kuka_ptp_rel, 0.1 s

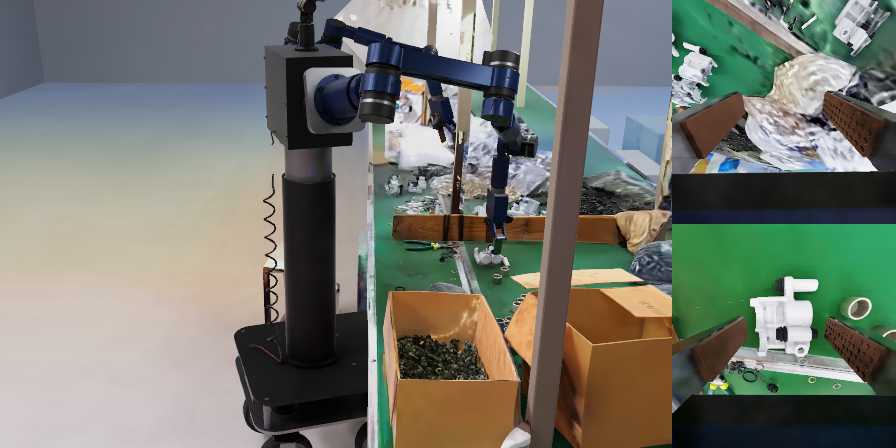R joints -15 70 -59 93 62 61, 480 -182 49, 1 4 -100, -21 -98 -5, 75. L joints 8 28 -76 85 -57 -40, 613 435 216, 32 -2 -95, -18 98 -8, 74. Torso joints 89. Base. Camera -528 -1982 860, 26 90 -34, 96 -28 0

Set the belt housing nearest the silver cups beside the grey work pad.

R: PTP_REL {A1 -0.30, A2 0.41, A3 0.58, A4 -0.08, A5 -0.22, A6 -0.23}
R: GRIP(75.4)
L: GRIP(75.4)
